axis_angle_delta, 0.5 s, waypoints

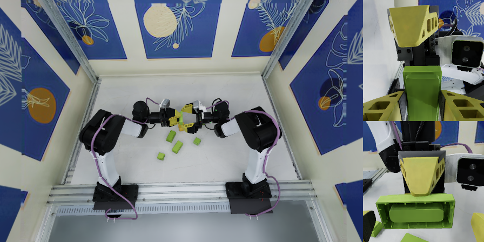R 315 -10 156, 2 100 0, 100 -2 -8, 91. L 314 5 163, -2 -100 -1, 2 -1 100, 31. Camera -113 -5 851, 51 0 -86, -2 -100 -1

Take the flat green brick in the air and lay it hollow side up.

right position: -0.1 -0.2 0.6; rotation: -0.07 -0.87 -0.49 2.6; gripper: 9.2
left rotation: 0.59 0.64 0.50 0.1; gripper: 1.9
